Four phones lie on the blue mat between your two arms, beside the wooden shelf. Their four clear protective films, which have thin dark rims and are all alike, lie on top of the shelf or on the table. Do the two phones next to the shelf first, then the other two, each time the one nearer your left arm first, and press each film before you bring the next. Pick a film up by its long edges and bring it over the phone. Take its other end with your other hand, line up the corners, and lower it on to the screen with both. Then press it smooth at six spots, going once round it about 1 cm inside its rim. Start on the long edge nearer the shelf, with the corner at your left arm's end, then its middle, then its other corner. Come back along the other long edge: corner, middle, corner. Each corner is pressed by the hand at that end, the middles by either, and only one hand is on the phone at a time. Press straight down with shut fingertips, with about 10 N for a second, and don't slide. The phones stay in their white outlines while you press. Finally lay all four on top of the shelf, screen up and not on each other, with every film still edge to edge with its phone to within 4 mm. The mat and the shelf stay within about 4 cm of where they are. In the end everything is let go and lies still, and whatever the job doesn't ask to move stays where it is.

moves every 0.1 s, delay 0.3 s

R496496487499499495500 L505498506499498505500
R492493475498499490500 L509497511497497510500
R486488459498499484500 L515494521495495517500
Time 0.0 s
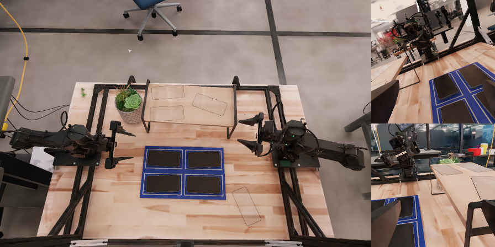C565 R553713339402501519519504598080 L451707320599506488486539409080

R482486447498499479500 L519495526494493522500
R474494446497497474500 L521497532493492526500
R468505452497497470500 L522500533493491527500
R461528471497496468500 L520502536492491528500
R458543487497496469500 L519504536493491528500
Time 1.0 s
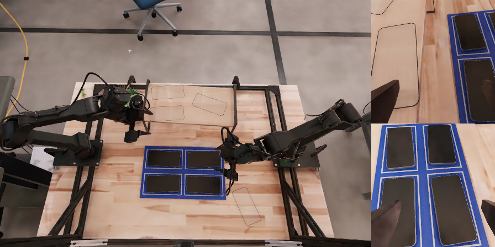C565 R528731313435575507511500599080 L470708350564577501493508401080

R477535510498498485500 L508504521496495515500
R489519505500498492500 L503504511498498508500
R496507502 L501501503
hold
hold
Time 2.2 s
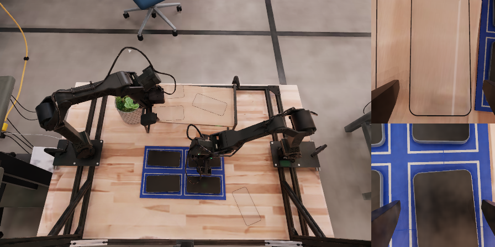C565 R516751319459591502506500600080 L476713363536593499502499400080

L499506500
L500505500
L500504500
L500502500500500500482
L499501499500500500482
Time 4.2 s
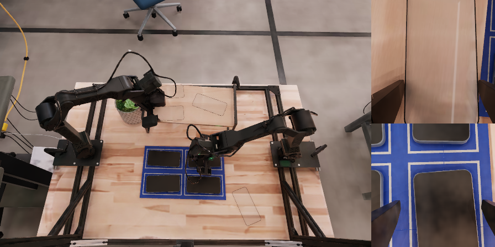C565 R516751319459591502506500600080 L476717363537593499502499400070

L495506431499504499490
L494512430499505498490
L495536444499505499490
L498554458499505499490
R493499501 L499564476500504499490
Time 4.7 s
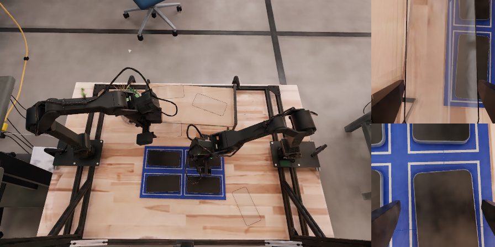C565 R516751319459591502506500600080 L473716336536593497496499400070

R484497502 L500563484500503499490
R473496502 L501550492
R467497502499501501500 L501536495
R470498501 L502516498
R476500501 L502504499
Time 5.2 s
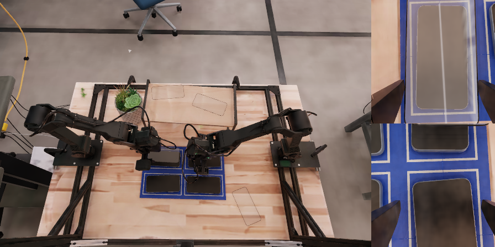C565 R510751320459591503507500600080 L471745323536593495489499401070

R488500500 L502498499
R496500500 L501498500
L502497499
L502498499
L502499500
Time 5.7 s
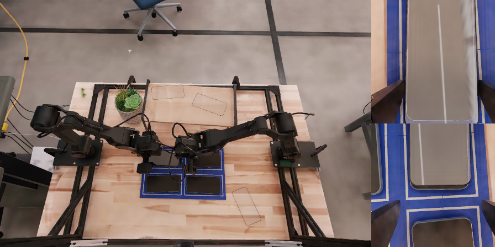C565 R501751320459591503508501600080 L471749323536593495489499401070

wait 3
R489501500
R478503501501499501500
R476504501
R479504501
R487505501
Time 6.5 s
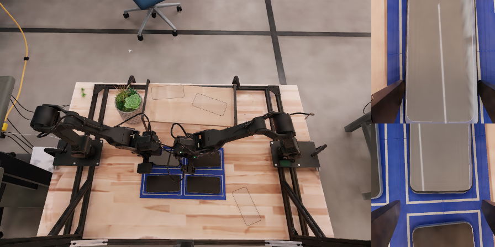C565 R497752320458591502507501600080 L471749323537593495489499401070

R493506500
R498505500
R499503500
R499500500500500501482
R500500501500500501482
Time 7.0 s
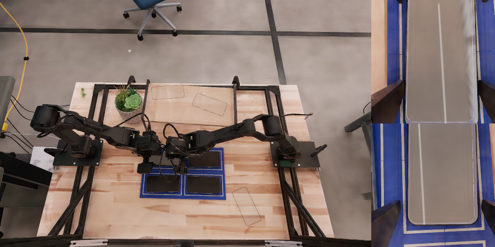C565 R491755321458591503507500600080 L471749323537593495489499401070

R500500500500500501488
R500500500500500500492
R500500500500500500492
R500499500500500500492
hold
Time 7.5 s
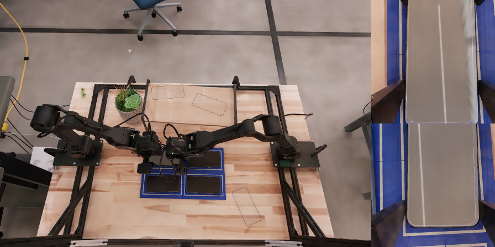C565 R491755321458591503507500600070 L471749323537593495489499401070

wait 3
R500501500500500498490 L500502500500501498490
R501501500500500496490 L501503500499501496490
R500501499 L500505500499500496490
R500504500499500498490 L500506500
R500504499 L500506500
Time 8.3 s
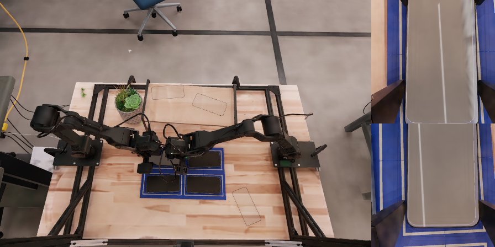C565 R491755321460592503507500600070 L471749323539592495489499401070

R500503500 L499505500
R500502499 L499503500
R500503500 L499503500
R500502500500500501490
R500502500 L499501500500501501490
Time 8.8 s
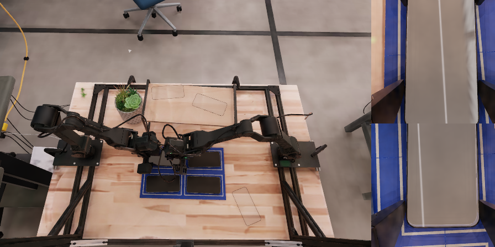C565 R492757321461592502507501600070 L472751323541591494489498401070

hold
L500501500500500501490
hold
hold
hold
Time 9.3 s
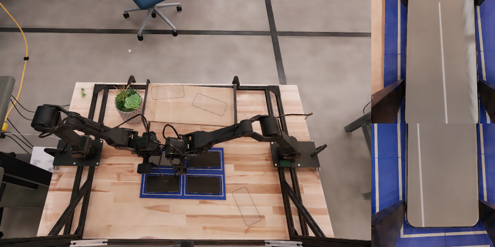C565 R491757321460592502507501600070 L471751323541591494489498401070

hold
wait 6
R500500500500500500514 L500499500500500500514
R499500500500500500510 L500500500500500501510
R500500500500500500508 L500501500500500501508
hold
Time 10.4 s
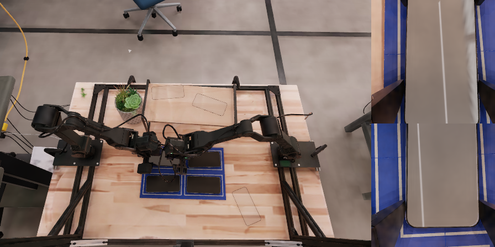C565 R491757321460592502507501600071 L471751323540591494489498401071

hold
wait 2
R500493500 L499493500
R500487499 L500487501
R506489497501500500460 L499489503501500501460
R513495493502500499460 L496496505502500503460
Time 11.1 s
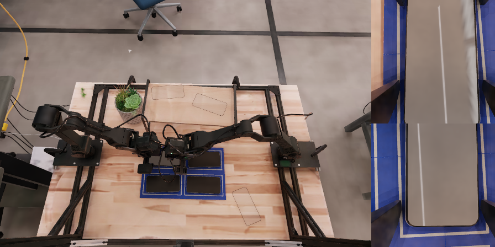C565 R492757321461592502507501600078 L471751323539592494489498401079

R522500489502500497460 L493500508503499506460
R527499488503501496460 L491501509504499508460
R529498486503501495464 L491501510504500508464
R529498486503501495479 L490501511504500509479
R524499488502500496500 L492500509504500507500
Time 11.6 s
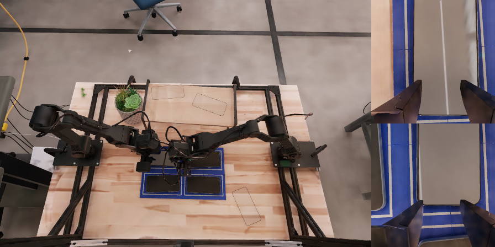C565 R499753317463593504507498600021 L469749325533594497489501401022

R519500491502500497500 L494500508503499505500
R510500496 L497500504501500503500
R504500499
hold
hold
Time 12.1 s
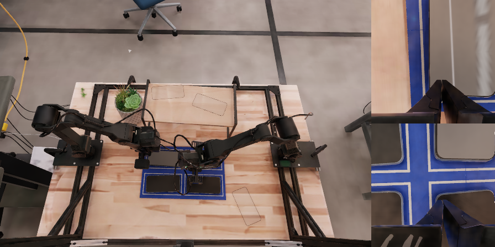C565 R510752312469595509507493600000 L466749329522597502489505401000

hold
L501504500
L501509500
L497511499500500501500
L494509499500500503500
L496505500
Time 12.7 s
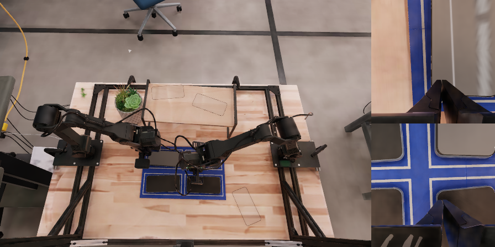C565 R510752312469595509507493600000 L466751329522597502489505401000

L497503500
L497503500
L497503500
L497503500
L497503500
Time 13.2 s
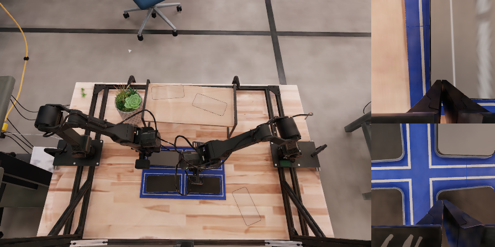C565 R510752312469595509507493600000 L466752329522598502489505401000

L497503500
L497503500
L497503500
L497503499
L496504500
L497503500
L499495500500500500500
L502487500500500499500
L520488499
L537492498
L541498497
L536503497
L521506499
L507508500
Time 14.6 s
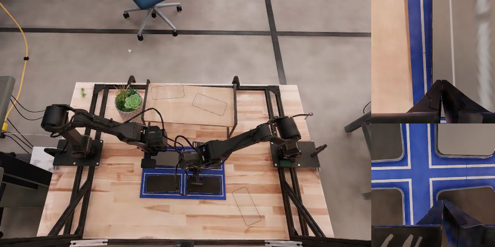C565 R510752312469595509507493600000 L476749329522598502489505401000

L497510500
L494510499500500502500
L495507500
L497504500
L497504500
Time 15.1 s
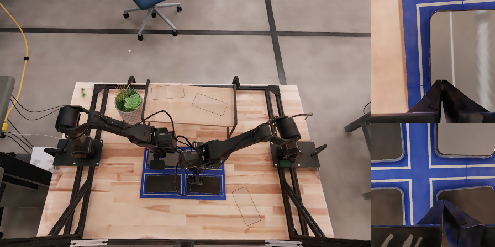C565 R510752312469595509507493600000 L481752328522597502489505401000

L497504500
L497504500
L497504500
L497503500
L497504500
L497504500
L497504500
L497504499
L497503500
L499495500500500501500
L502486500500500499500
R491500508 L491489498
R483502517 L478495497
R472502526 L459500495
R466504531 L448500493
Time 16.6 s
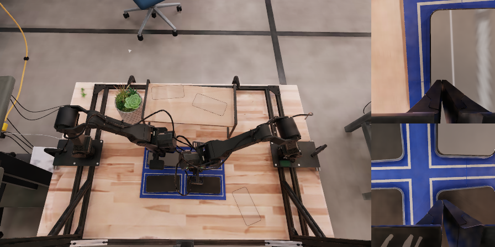C565 R509752312469595509507493600000 L480749328523597502489505401000

R470504529 L444500493
R476502523 L444500493
R488502511 L455499495
R495500504 L465499496
L482499498
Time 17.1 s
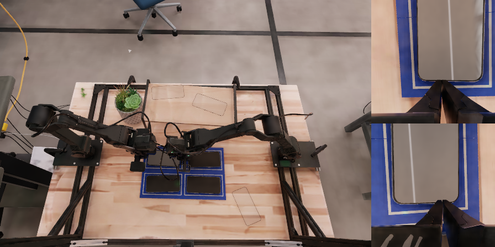C565 R495754326469595509507493599000 L456748325523597502489505401000

L494500499
hold
hold
hold
hold
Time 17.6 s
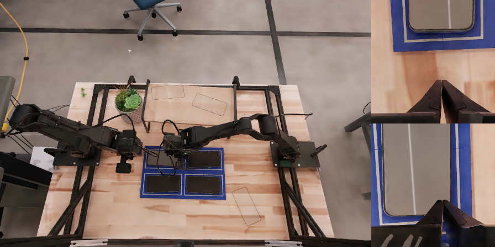C565 R494754327469595508507493600000 L447747324523597502489505401000

R500505500
R500508499
R503512499500500499500
R507515499500500497500
R505509500
R504506500
R504506500
R503507500
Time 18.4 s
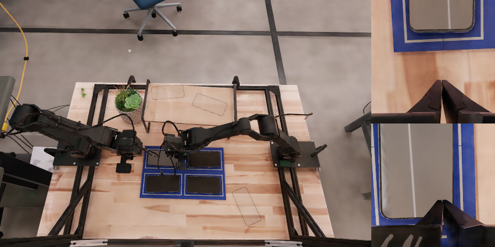C565 R494757327468594509507493600000 L447747324523597502489505401000

R503507500
R503505500
R503506500
R503506500
R503506500
R503506500
R503506500
R503506499
R501496500500500500500
R498485500500500501500
R497487486
R496491472
R497499467
R498503470
R499507484
R499509495
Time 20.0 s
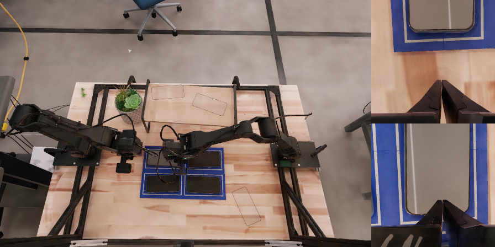C565 R494754318469595508507493600000 L447747324523597502489505401000

R503512501500500499500
R506514500500500497500
R505509499
R504506500
R503506500
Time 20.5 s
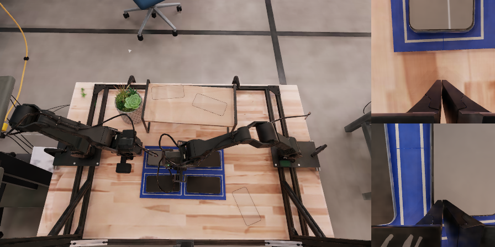C565 R493757314468594509507493599000 L447747324523597502489505401000

R503506500
R503506500
R503506501
R503505500
R503505500
R503506500
R503506501
R503506499
R503505500
R500496500500500500500
R497484500500500502500
R481486500
R464490502
R459497503
R463502504
R479502502
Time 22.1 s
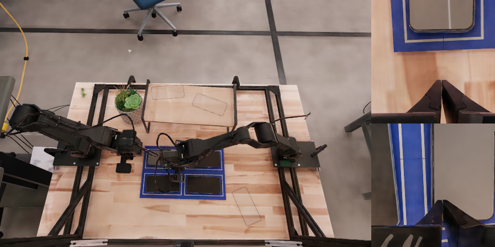C565 R486753315468594509508493599000 L447747324523597502489505401000

R494500499
hold
hold
hold
hold
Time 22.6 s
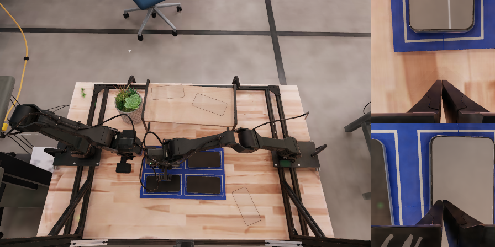C565 R478755315469595509507493599000 L447747324523597502489505401000

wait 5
R499504500
R499508500
R503513500500500498500
R506516500500500496500
R504511500
R503507500
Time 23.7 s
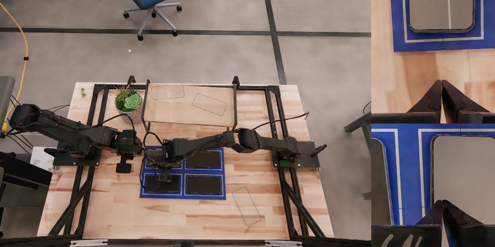C565 R478757315469595509507493599000 L447747324523597502489505401000

R503507500
R503507500
R503508500
R503507500
R503507500
R503508500
R502507500
R503507500
R503507500
R503508500
R500495500500500500500
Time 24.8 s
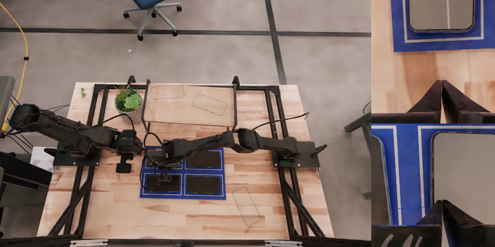C565 R478757315469595509507493599000 L447747324523597502489505401000

R497484500500500502500
R508488499 L509501496
R521494498 L519502492
R537499496 L531503486
R548500495 L537504484
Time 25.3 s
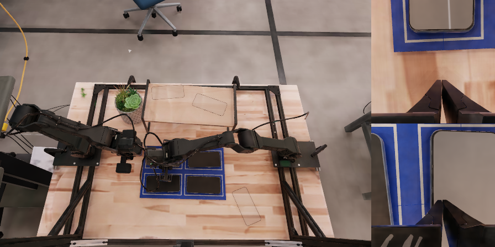C565 R479754315469595509507493599000 L448747324522597502489505401000

R552499494 L534503486
R553500495 L526503488
R542499496 L514505493
R532499497 L505508498
R516499499 L498509501500500502500
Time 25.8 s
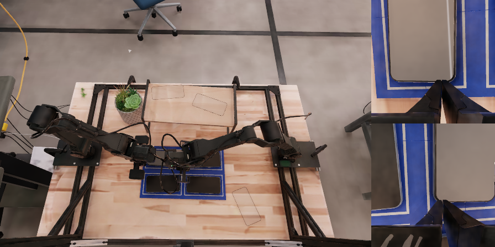C565 R502753313469595508507493600000 L464749317522597503489505401000

R505500500 L494509501500500503500
L496505500
L496504501
L497503500
L497503500
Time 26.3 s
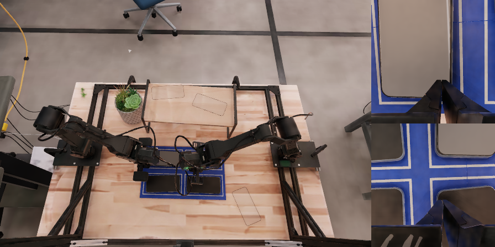C565 R510752312468595508507493600000 L465752317522597503489505401000

L497503501
L497503501
L497503500
L497503500
L497503500
L497503501
L497503501
L497503500
L499495500500500500500
L502487500
L502489499
L501496500
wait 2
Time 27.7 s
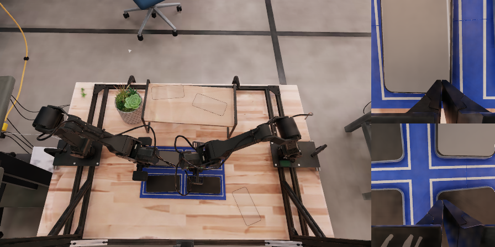C565 R510752312468594509507493600000 L465749317521598503489505401000

R503488504500501500540 L505495500499499498540
R506477508500501500540 L510489502499499497540
R512461519499504502540 L526488504498498495540
R518450528499506503540 L538489505496496493540
R523444535499508503538 L543494506496496492538
R524442537499508502524 L544498506496496492525
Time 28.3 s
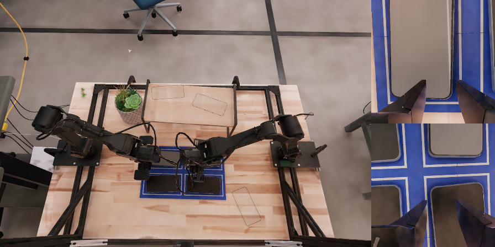C565 R512744315468594509510494599041 L469746318525597502491505401042

R526449544499508503509 L536500505497497493510
R528456551499508503500 L527501504498497495500
R530474559499508503500 L514501501499499497500
R530486563499508503500 L505500500
R528500563499508503500
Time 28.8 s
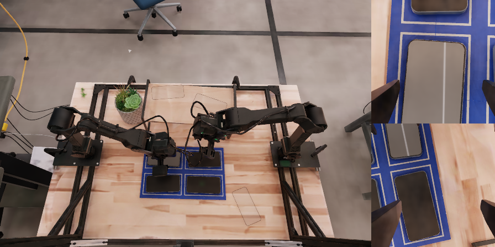C565 R523718336464593512525496597078 L488745320536593499497500400079

R527507562499507502500
R521508548499505502500
R516506537500504501500
R507503517
R503502506
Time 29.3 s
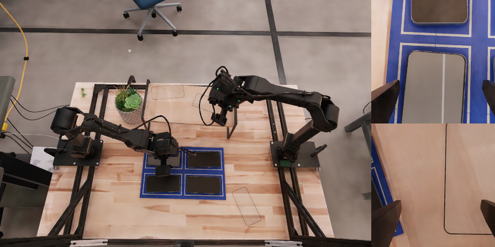C565 R536716366462591515537500593078 L489745320537593498497499400079

hold
hold
hold
hold
R500506500
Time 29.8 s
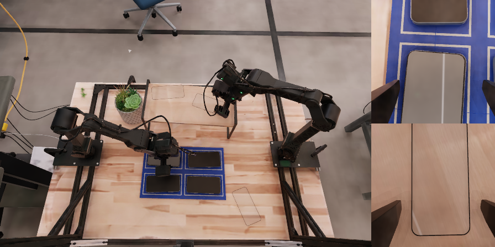C565 R538717370462591516539500592078 L489745320537593498497499400079

R500512500
R500514500
R500512500
R500508500
R499507500
R500504500
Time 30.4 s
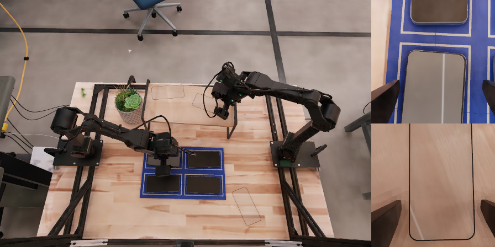C565 R538722370462591516539500592078 L489745320537593498497499400079

R500502500
R500501500500500501483
R500501500500500500483
R501502500500500500488
R500501500500500500492
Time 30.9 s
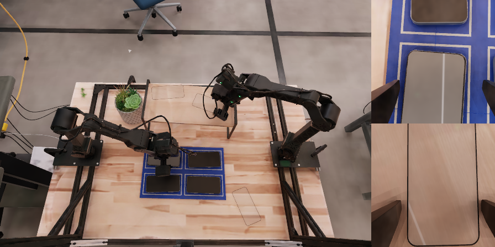C565 R538723370461591516539500592073 L489745320537593498497499400079

R500501499499500500492
R500501500500500500492
R501501500
hold
hold
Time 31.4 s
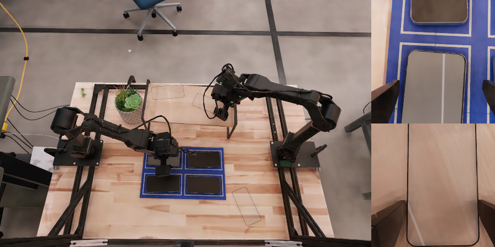C565 R538723370461590516539500592070 L489745320537593498497499400079

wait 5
R500491497
R500480494
R497480473500496500490
R494486454500493501490
R493492439500491501490
